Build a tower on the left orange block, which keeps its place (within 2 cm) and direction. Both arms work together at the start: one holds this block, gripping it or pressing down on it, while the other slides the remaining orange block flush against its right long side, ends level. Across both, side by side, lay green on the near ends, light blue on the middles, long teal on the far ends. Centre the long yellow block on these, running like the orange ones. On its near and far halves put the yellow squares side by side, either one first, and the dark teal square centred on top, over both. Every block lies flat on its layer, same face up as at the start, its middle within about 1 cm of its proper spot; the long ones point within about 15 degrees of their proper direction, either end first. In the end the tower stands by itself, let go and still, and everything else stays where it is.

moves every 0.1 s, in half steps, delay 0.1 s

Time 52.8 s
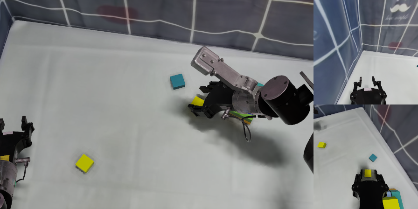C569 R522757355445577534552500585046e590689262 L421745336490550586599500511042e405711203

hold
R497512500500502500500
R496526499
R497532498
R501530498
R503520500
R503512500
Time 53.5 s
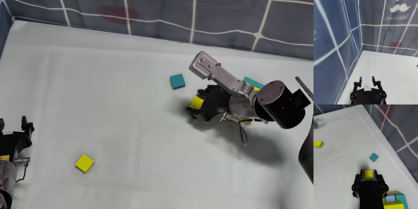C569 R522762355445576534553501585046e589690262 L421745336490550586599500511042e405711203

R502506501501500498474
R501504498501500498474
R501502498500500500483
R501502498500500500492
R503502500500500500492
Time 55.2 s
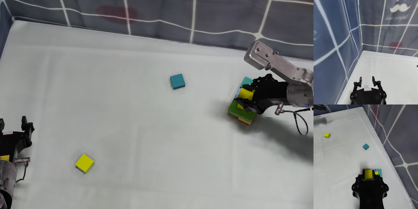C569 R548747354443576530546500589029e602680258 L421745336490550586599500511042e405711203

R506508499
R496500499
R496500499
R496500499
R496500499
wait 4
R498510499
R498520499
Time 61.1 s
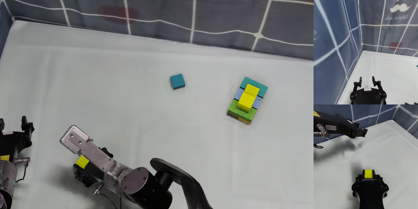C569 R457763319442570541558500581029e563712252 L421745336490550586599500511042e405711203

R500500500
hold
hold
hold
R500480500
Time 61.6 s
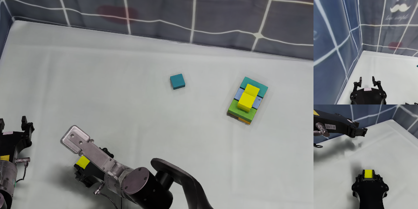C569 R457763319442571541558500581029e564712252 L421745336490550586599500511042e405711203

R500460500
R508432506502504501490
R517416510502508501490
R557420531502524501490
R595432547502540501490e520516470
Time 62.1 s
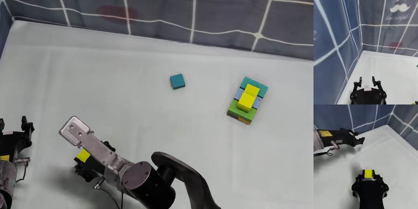C569 R463747322447571546565499576029e565713250 L421745336490550586599500511042e405711203

R621466551499550502490e521522458
R629488555499552502490
R632504554499554502490
R632504554499556502490
R629504552498554503490e501510478
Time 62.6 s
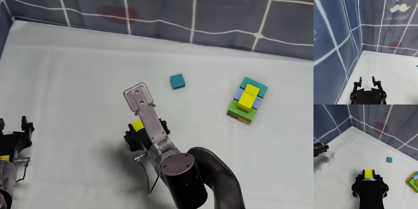C569 R493743336471570565591498542029e567717242 L421745336490550586599500511042e405711203

R626500552498554503490e505502494
R637502558501556498490
R634500558500554500490
R630504553499554502490
R631500556499556502490
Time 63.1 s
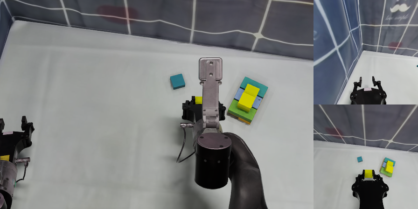C569 R531743352509570570599500488029e565718241 L421745336490550586599500511042e405711203

R620504553500550500490
R610504550500546500490
R579516535500532500490
R548522523502520501490
R521516508500510500490
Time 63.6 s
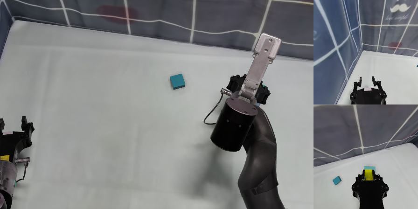C569 R553745361531570564590500456029e561716247 L421745336490550586599500511042e405711203

R508504503
hold
hold
hold
R503510502
R504522505
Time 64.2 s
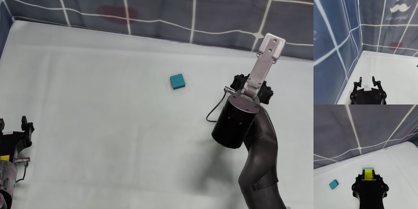C569 R555747362533570563589500453029e561715247 L421745336490550586599500511042e405711203

R503526500
R502522497
R499518494
R499514492
R499508494498498499514
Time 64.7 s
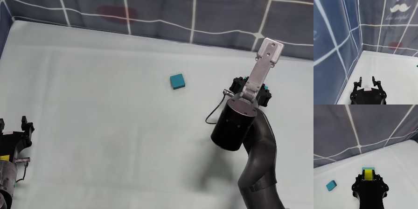C569 R555752362533570563588500453029e561715247 L421745336490550586599500511042e405711203

R500502497500498500514e516496502
R500502497500500500511e515496504
R504498501
hold
hold
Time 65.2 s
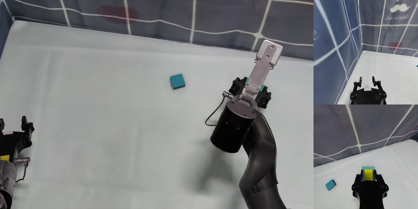C569 R555752362533570563589500454042e563715247 L421745336490550586599500511042e405711203

hold
R500482500
R500464500
R474454508499488502500
R448456513498474503500
R409474521498456503500
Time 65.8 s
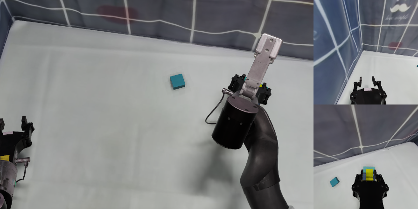C569 R552746362529572564591499459042e563714249 L421745336490550586599500511042e405711203

R384494528496442502500
R375512526493438500500
R380516527494438498500
R396528525495444496500e521446556
R419540524496454495500e511444556
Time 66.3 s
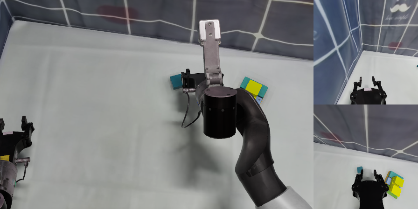C569 R520748368491575565599502512042e566707257 L421745336490550586599500511042e405711203

R457544518499474494500
R484542511501488496500
R493528502
R500508500
hold
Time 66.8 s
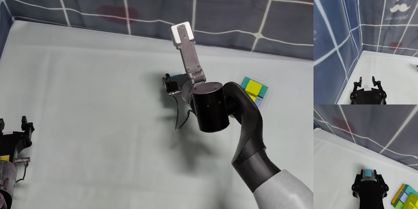C569 R511757371481576562596500529042e567701263 L421745336490550586599500511042e405711203

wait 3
R498512503
R498526503
R499534502
R500530500
R500522497
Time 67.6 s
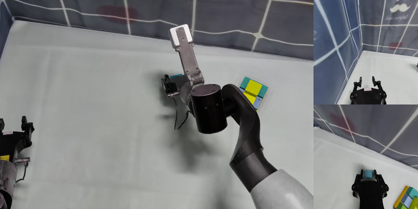C569 R511761371481576562596500529042e565701264 L421745336490550586599500511042e405711203

R500514497
R500508497497502500478
R500504497497502500478
R500502500500500500485
R500502500500500500492e506494505
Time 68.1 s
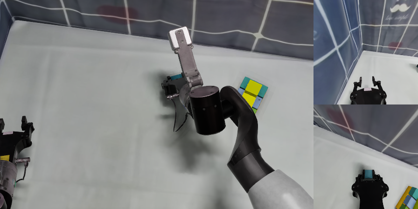C569 R511763371481576562596500529029e565701264 L421745336490550586599500511042e405711203

R501502498500500500492e506494505
R507502500501500498492
R504502501
hold
hold
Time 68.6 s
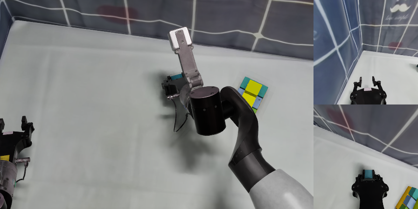C569 R511763371482576562596500529029e566700264 L421745336490550586599500511042e405711203

R498482499
R500462500
R504430501500496500490
R513412500502492501490
R552410491503472502490
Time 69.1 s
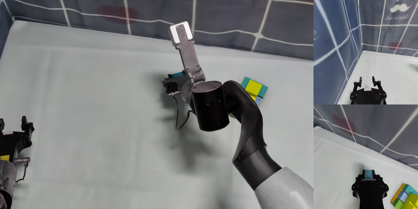C569 R512755370480577560595500531029e570698264 L421745336490550586599500511042e405711203

R590418477502452501490
R636450472504442495490
R634476471505438496490
R598496476501458496490e569434485
R602502477499460494490e546448489
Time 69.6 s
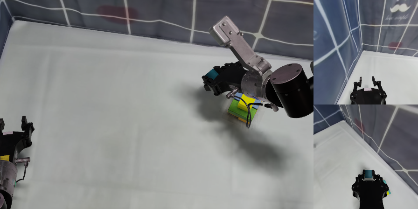C569 R532742363454576547573501569029e596683262 L421745336490550586599500511042e405711203

R602504471501448498490
R596516482502464497490
R564524491501478496490
R522516494500488500490
R506504502
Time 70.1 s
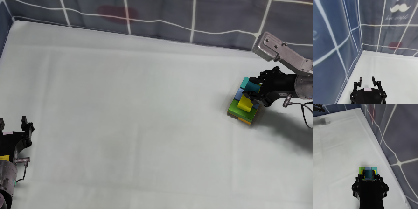C569 R551745357443577530547500588029e601675261 L421745336490550586599500511042e405711203

hold
R496498502
R497498500
hold
hold
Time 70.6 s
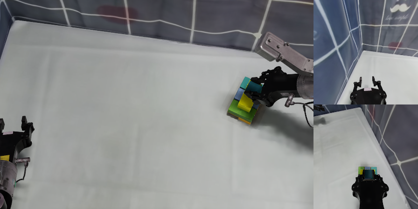C569 R551745357443576530546500589029e601675261 L421745336490550586599500511042e405711203

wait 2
R498510499
R495520496
R498522496
R498514499
R500506500498500499515
R500504500498500499515
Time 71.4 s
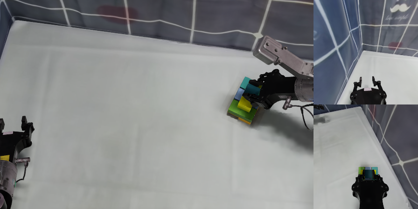C569 R551748357442576530546500589030e600676261 L421745336490550586599500511042e405711203

R500502500501500498511
hold
hold
hold
hold
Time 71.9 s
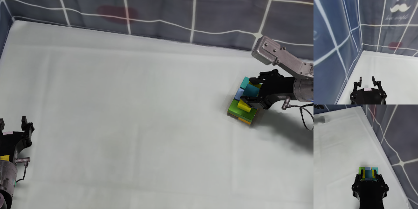C569 R551748357443576530546500589042e601676261 L421745336490550586599500511042e405711203

R503484500
R502468501
R492446497
R480434490
R460442473
R441454458
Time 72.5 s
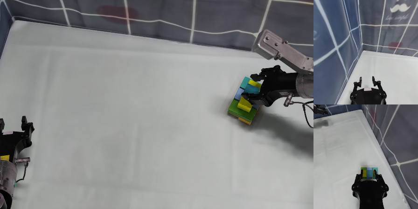C569 R549739355444577530547500588042e604673259 L421745336490550586599500511042e405711203

R444472458
R457482468
R480492483
R492496494
hold
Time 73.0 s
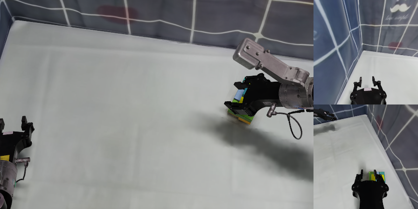C569 R539734348443577530546499589042e608672255 L421745336490550586599500511042e405711203

hold
hold
hold
hold
hold
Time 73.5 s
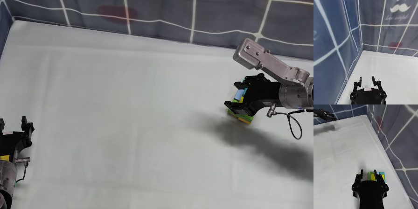C569 R539734348443576530546499589042e608672255 L421745336490550586599500511042e405711203

hold
hold
hold
hold
hold
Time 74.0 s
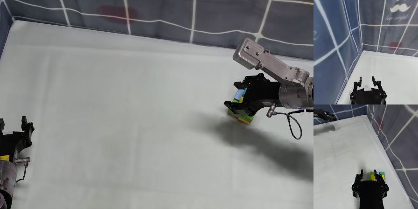C569 R539733348443576530546499589042e608672255 L421745336490550586599500511042e405711203

hold
hold
hold
hold
hold
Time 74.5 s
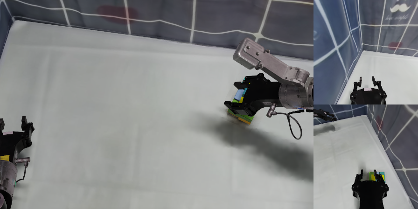C569 R539733348443576530546499589042e608672255 L421745336490550586599500511042e405711203

done
